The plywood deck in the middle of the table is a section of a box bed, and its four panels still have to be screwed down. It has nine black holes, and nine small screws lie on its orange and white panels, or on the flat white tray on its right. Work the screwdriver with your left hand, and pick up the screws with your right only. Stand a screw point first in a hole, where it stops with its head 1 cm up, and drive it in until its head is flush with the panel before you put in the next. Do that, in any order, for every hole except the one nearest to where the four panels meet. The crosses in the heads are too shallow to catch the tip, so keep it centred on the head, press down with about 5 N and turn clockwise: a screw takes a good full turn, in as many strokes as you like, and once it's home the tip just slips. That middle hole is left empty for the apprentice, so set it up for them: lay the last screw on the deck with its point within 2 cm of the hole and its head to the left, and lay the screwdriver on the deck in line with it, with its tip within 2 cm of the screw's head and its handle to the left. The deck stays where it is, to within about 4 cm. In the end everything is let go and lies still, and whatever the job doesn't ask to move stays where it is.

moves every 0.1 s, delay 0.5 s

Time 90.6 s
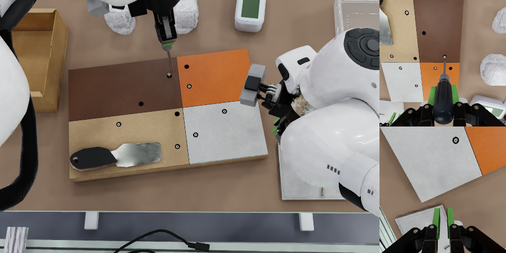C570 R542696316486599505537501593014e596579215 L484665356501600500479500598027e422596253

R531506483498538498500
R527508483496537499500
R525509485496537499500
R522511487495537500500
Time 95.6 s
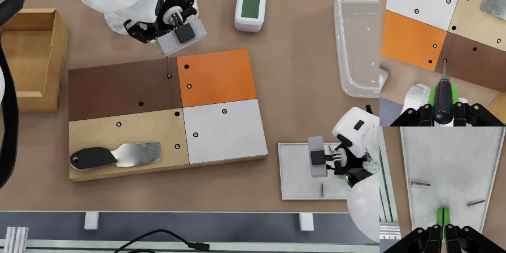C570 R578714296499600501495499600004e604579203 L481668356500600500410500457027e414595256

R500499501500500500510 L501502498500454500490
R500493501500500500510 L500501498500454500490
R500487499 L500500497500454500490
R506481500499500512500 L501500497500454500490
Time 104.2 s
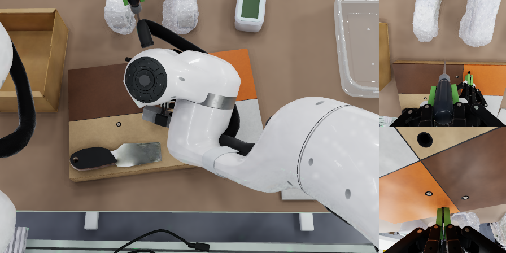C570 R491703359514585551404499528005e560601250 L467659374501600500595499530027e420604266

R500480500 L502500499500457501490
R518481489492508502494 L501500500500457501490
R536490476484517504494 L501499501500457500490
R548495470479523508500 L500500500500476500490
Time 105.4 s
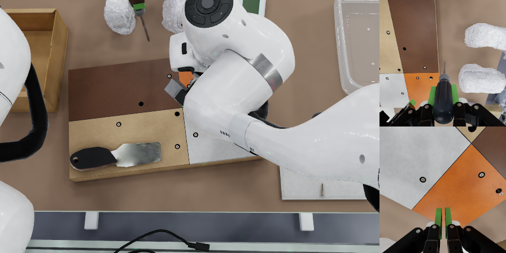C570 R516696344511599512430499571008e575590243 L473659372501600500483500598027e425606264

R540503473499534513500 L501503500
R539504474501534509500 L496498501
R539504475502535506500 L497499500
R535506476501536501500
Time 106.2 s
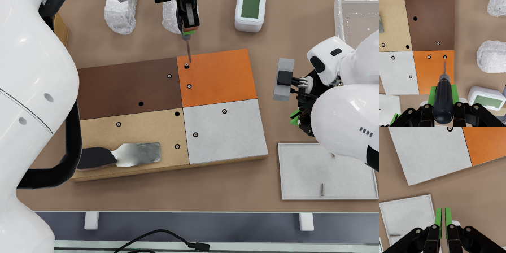C570 R551696321474596506523500597008e598579216 L494665362501600500482500598027e431606261

R521513487491534492500
R512513494490527494500
R506514499490520495500
R501507502494510498500
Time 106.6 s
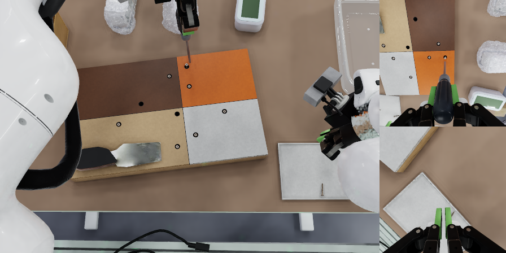C570 R566699311484598514570501571008e600579202 L494665362500600500482500598027e431606260

R500501504499502499500
R499497501
hold
hold
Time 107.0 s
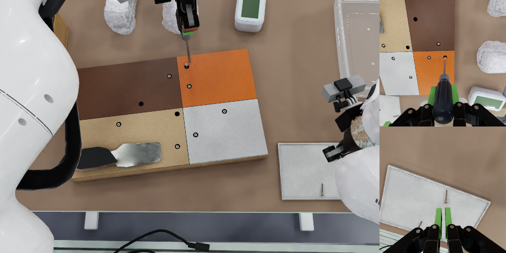C570 R574705305498600504594500534008e596579202 L494665362500600500482500598027e431606260

hold
hold
hold
R499508506 L497502500
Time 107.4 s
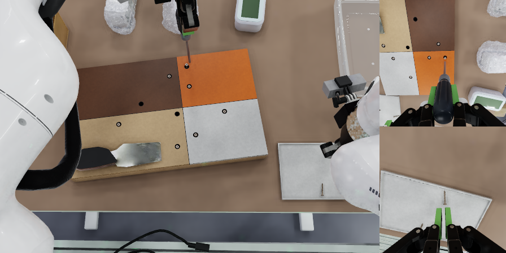C570 R574706306500600501596500529008e595578207 L494665362500600500482500598027e431605260

R498515511 L493504499
R499519511 L494505499
R500515508500499499500 L498505500
R501509503 L501505500
R500507501 L501505501
R500504500 L500505501500520500490
L500505501500540500490
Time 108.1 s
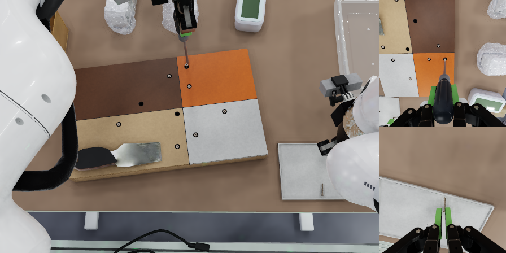C570 R573711308499600501596500529008e595578211 L492666362500600500482500598027e431605260

R500502500500500500491 L499505502500546500490
R500502500500500500491 L499505502500546500490
R500502499500500500492 L499505502500547500490
R500501499500500500495 L500505502500547500490
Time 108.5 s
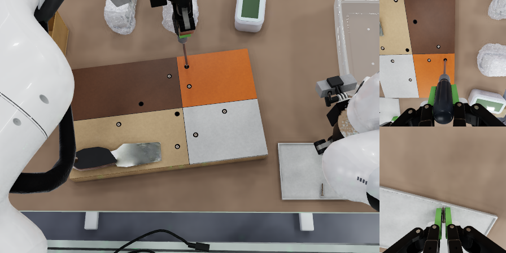C570 R573714310500600501596500529008e594579216 L492667361500600500488500599027e430604259

R500501499500500500495 L500505502499546500490
R500501499500500500495 L500505502500546500490
R500495499500494500495 L500505502499546500490
R500489498500487500495 L500505502499546499490
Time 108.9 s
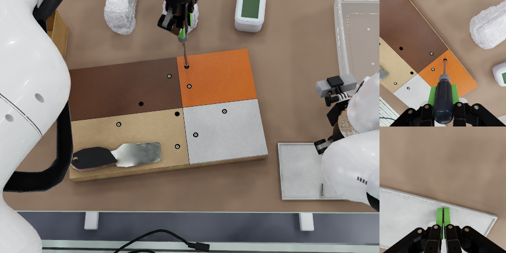C570 R573714310500600501596500529005e594579216 L492667361500600501554499584027e429604260

R500487498500475500495 L500505502499546499490
R501488497500466500495 L501505502500546500490
R501494497499464500495 L501505501500546500490
R501496497499464500495 L501505500500546500490
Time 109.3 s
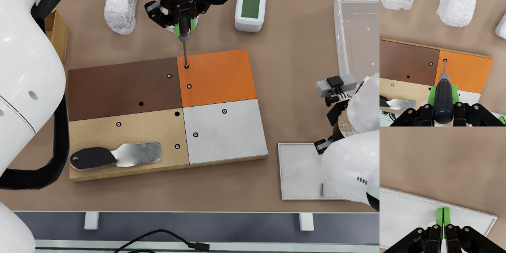C570 R573714310500600501595499531005e594579216 L492667361500600500596500529027e427604261

R500496498500463500495 L500505501499546500490
R501497498500463501495 L500505500499546500490
R501499498500464501495 L500505500499546500490
R501501499500464501495 L500505500499546500490
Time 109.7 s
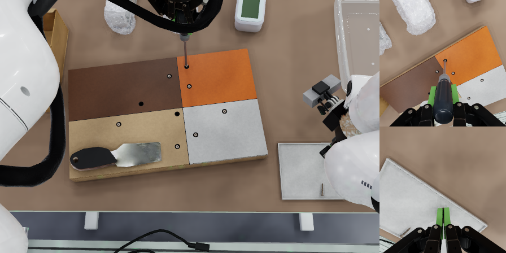C570 R573711309500600501575499566005e595578213 L491668362500600500591500459027e426603262

R500503499500473500495 L500505500499546500490
R501505499500483500495 L499505500499546500490
R500506501500492500495 L499505501499546500490
R500505501 L499505500499546500490
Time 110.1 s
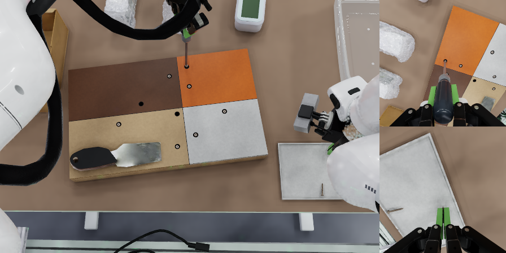C570 R573711308500600501528500596005e597578212 L492668362500600500543500410027e424603262

R500503501 L499505500499546500490
R500502500 L499505501499546500490
L498505501499546500490
L499505501500546500490
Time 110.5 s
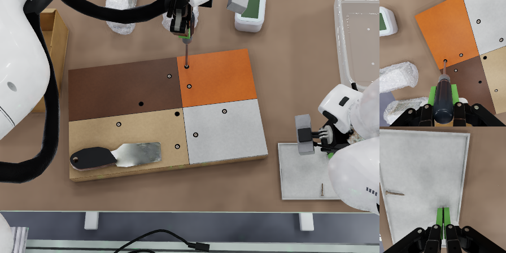C570 R573713307500600500493500600005e598578213 L492668362500600500474500404027e422603263

R499498501500500500514 L499498501499526500490
R499498501500500500510 L499492502499505500490
R500492501500500500510 L500493501500479500490
R500486500 L501496500500459500490
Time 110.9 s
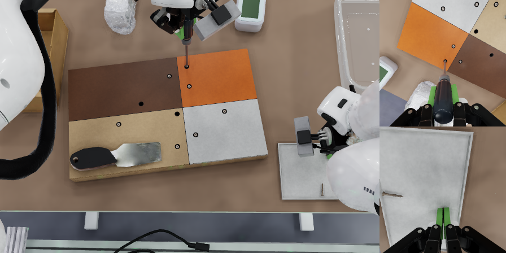C570 R573714307500600500492500600005e597578215 L492668362499600500417499444027e421604264

R507481500499500512500 L502501499500454500490
R513482501497500525500 L501500500500454500490
R518487502496499535500 L500499500500454499490
R513491501496499536500 L500499499500454499490
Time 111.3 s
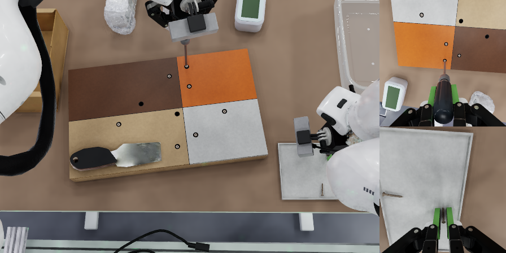C570 R573714307500600500492500600014e598578214 L492667362499600500406499466027e420604265

R507494503497499537500 L500500500500454500490
R510497504497499537500 L501500499500454500490
R507498505497499531500 L501499499500454499490
R504499506498499524500 L500499500500454499490
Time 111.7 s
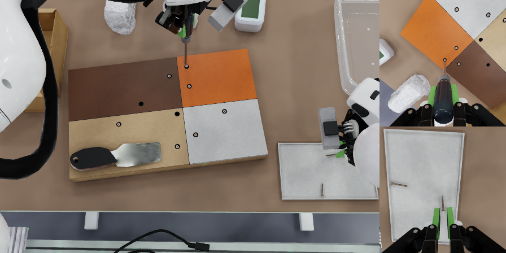C570 R577708307477597499493500600014e602578211 L491667362499600500449499414027e422604264

R498498504499499512500 L499500499500454500490
R499497503501500504500 L501501499500454500490
R498494502 L501500499500454500490
R498495500 L500499499500454499490
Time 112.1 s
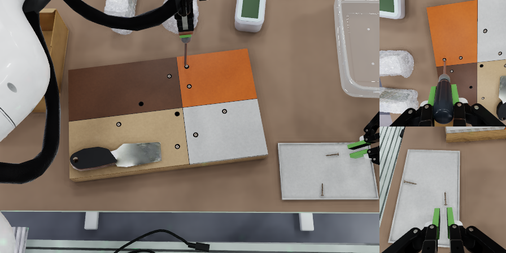C570 R582706307432573495493500600014e606579221 L491667361499600499517500402027e423603263

R499498500 L500499498500455499490
R499498500 L500500498500455500490
R499497501 L501501499499474500490
R499498500 L501500500499494500490
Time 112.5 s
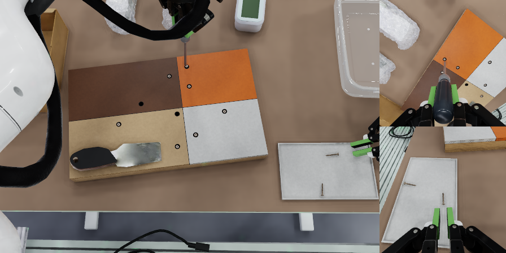C570 R583707308421561494492500600014e604582232 L491667361500600500578500437027e425603261

hold
hold
hold
hold
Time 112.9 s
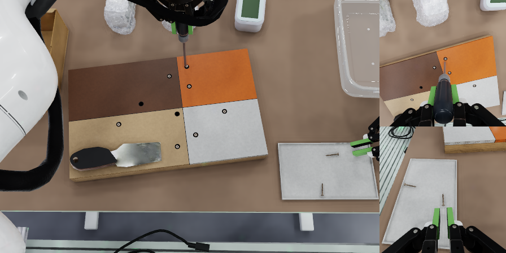C570 R583706308421561494493500600014e604581231 L491667360500600500600500496027e426602260

R488503498 L501502503
R477507497 L502504505
R475513498 L502506504
R481515499500500500500 L501506502
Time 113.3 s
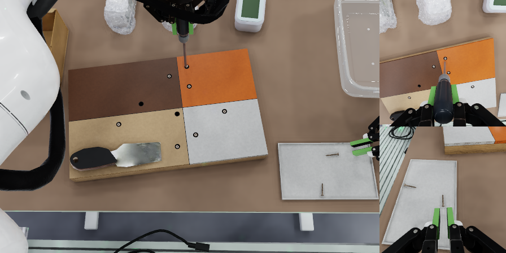C570 R582706308421561494492500600014e604581231 L491667360500600500600500498027e426603260

R493512501 L500504500
R498510502 L500504500
R500504503 L500505500500521499490
R500501502 L500505500500541499490
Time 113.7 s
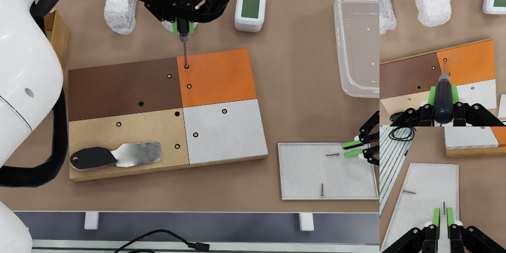C570 R577708307421561493492500600014e603581231 L492668361500600499600500498027e427604261

R500500502500500500485 L500505500500546499490
R500500501500500500485 L501505500500546500490
R500500501500500500486 L501505500500546500490
R500501501500500500495 L501505500500546500490
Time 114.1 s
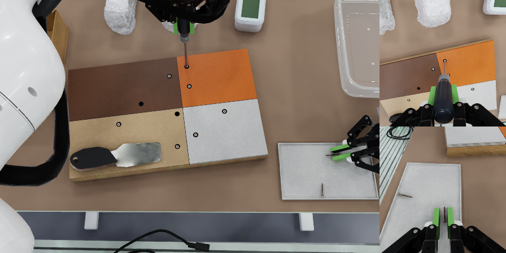C570 R573712307421561493491500600014e601582234 L492668361500600499600500491027e427604262

R500501501500500500495 L500505500500546500490
R500501501500500500495 L500505500500546500490
L500505500500546500490
L500505500500546500490
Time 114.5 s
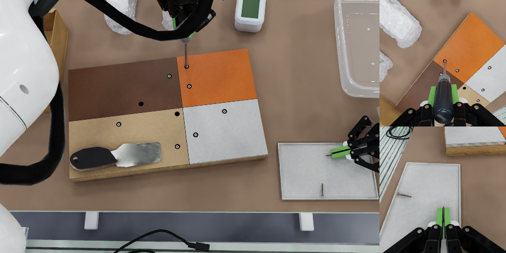C570 R573712307421561493491500600005e601582234 L492669362500600499571499430027e425604262

R495487501501498496495 L500504500500546500490
R489474503501495492495 L500504500500546500490
R471463507504489481495 L499504499500546500490
R460465510506485473495 L499504499500546500490
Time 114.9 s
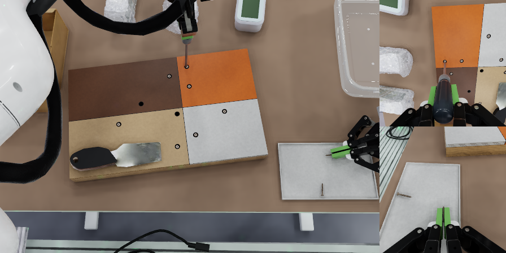C570 R573712307421561493491500600005e601582234 L492669362500600499508499400027e423604263

R449474512508484469495 L499505499500546500490
R450480512508485471495 L499504500500546500490
R453485513510486473495 L500498500500525501490
R451485514512486474495 L500492500500505501490
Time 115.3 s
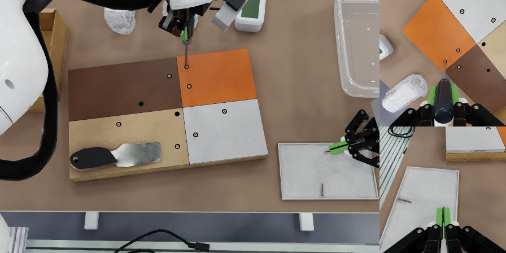C570 R570706309427568490485499599005e602581228 L492669362500600499441499419027e422604264

R448489514514486476495 L484484496500481501490
R448491514514486477495 L467480492500463500490
R448493515515486479495 L450484487500459500490
R447493515516486480495 L448489485500459500490
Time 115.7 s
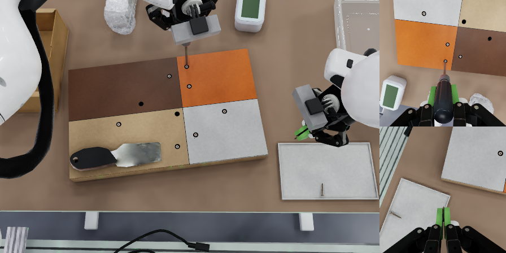C570 R549695314464592486461499592005e599579220 L492669362500600500405500470027e420603264

R447495514517486482495 L448495485500458500490
R446496514518485483495 L448496486501458499490
R445498515518485485495 L447498485501459500490
R445499515518485487495 L447499484501459500490
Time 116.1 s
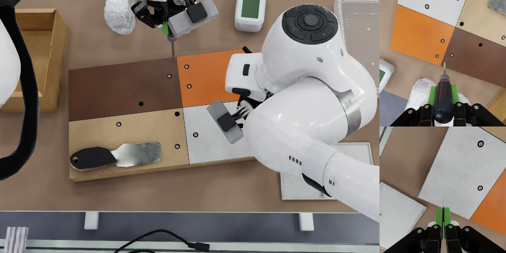C570 R526691319499600501441499581005e588581225 L482663361499600499420499440027e416599261

R445501516514485491495 L454500487500458500490
R445502517510484495495 L461501489500458500490
R446506519505482498495 L481502494500458500490
R445510519502481500495 L497501498501456500490
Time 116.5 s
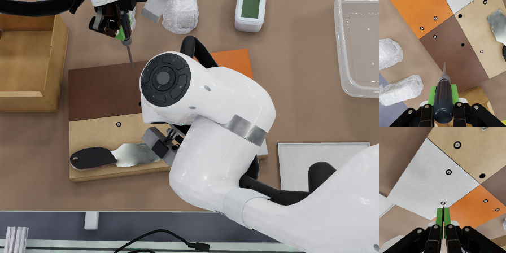C570 R502691324522594527423499564005e574586233 L459659356500600499471499404027e407589248

R461515514501488501495 L504501500501456500490
R476516510501494501495 L501501500500456501490
R492507504 L498501500500475501490
R497498502 L500500500500495501490
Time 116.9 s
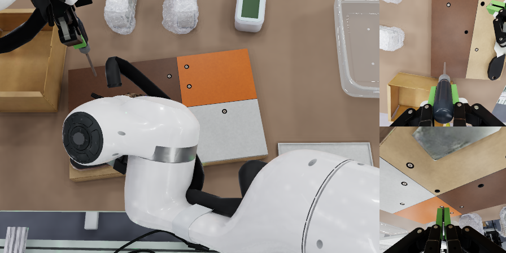C570 R478693330523585548409500542005e559595239 L440659351500600498535498406027e402585238

R501493502
R502496502
R501497501
R501497501
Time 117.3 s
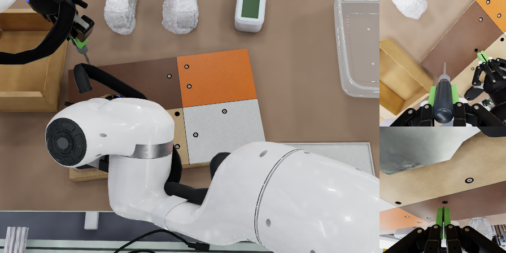C570 R464701335514584552404500527005e552603244 L440659351501600499583499444027e402584237

R501497501
R501498501
hold
hold
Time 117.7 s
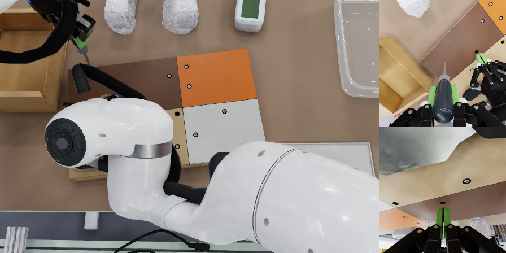C570 R464700335514584552404499527005e552604244 L440659351501600499584499445027e402584237

hold
hold
hold
R501503500 L500500500500480500490
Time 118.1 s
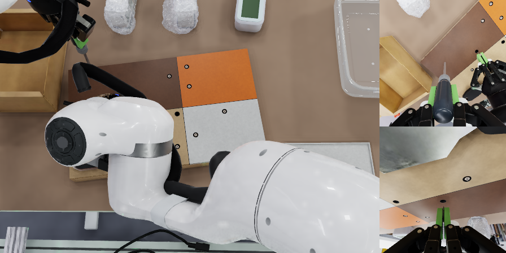C570 R464700335514584552404499527005e552603244 L440659351500600499584499445027e402584237

R501506500 L499500500500460500490
R500508500 L500500500500455500490
R499508501 L501500500500456500490
R499508501 L501500500501456501490
R499508501 L500500500500455501490
R499505501 L501500499500455500490
R499502501 L500500499500456500490
R499499501500500500514 L501500499500456500490
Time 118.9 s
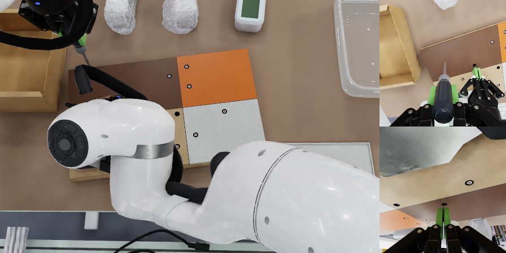C570 R464702335514584552404499527005e552604244 L440659351501600499600499498027e402584238

R499498501500500500510 L501500498500456500490
R499489501500500500509 L500500499500456500490
R500481500 L500500499500455500490
R520482490494510501500 L502500498500455500490
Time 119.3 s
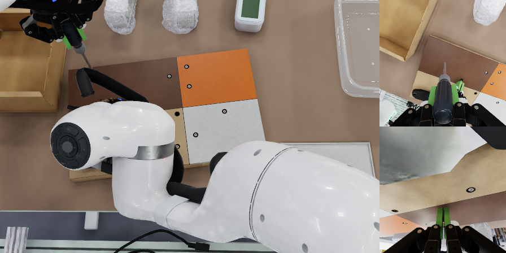C570 R464704335514584552404499527005e551604245 L440659351500600500579500562027e402584238

R540491479489519503500 L502500498500456500490
R554495473486525505500 L502500498500475500490
R557495472485529508500 L500499499500494500490
R557496471485532510500 L520500490
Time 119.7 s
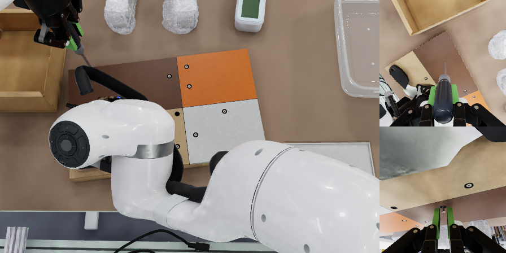C570 R464701336514584553404499527015e552603244 L440659351500600500522500597027e402585238

R554497472487532512500 L539500481
R552499472490532513500 L555504473
R550499472492533514500 L551506474
R549500474494534514500 L536513483
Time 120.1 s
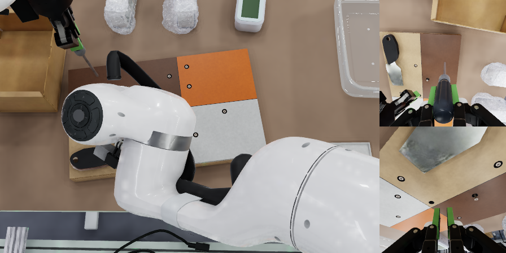C570 R481697328521592534417499555015e560596241 L441659351500600500475500597027e402584237

R548501475495534513500 L528517487
R546502476498534513500 L511512495
R545502475500535512500 L503504499
R544503475502535510500 L498498501
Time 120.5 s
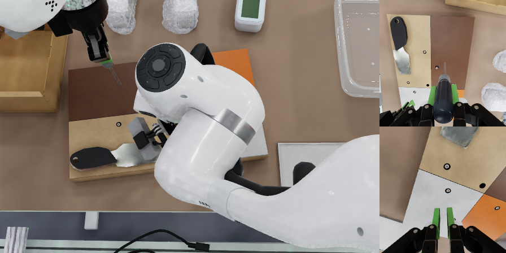C570 R503695316514599508454499589015e575586233 L457660343500600500475500597027e404584236

R543503477502535509500
R540504479502536506500
R540505479502537503500
R537506480501536500500
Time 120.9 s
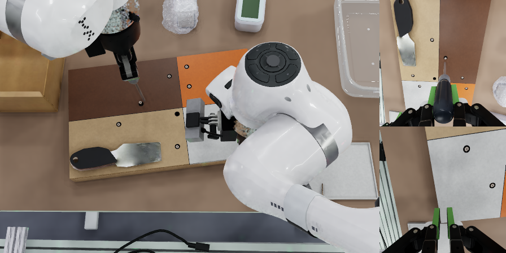C570 R523695306497600500506500600015e591580219 L467665338500600500475500597027e406584235

R536507482499536498500
R534508485497537497500
R531508486497537497500
R526511487496536498500
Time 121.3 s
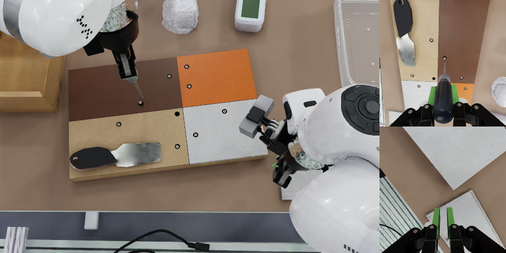C570 R541696297489599507557501582015e604579201 L466665338500600500475500597027e406584235

R523514488494536499500
R514514493494529500500
R506513497495523500500e483496510
R499508499497512500500e488498507
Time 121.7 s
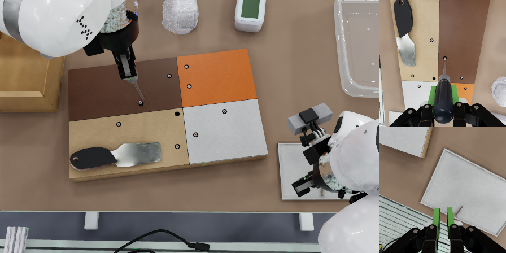C570 R556700289496600509592500538015e606581189 L466665338500600500475500597027e406584235

R499502501
R498498501
hold
hold
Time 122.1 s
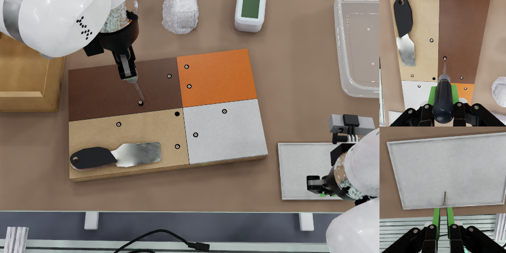C570 R565705285500600502600500491015e602582186 L466665338500600500475500597027e406584235

hold
R501507505 L496502499
R503515510 L492504498
R503519512 L494505499
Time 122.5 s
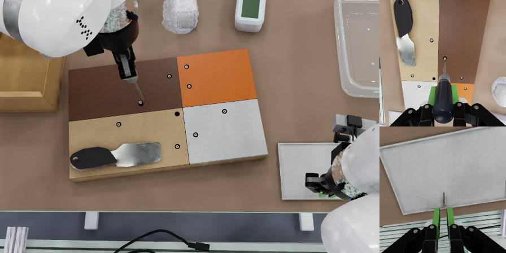C570 R565706285501600501599500485015e600581188 L466665338500600500475500597027e406584235

R502517509500501500500 L499505500
R500510504 L502505500
R500508502 L501505500
R500505501 L500504501500521500490
R500503501 L500504501500541500490
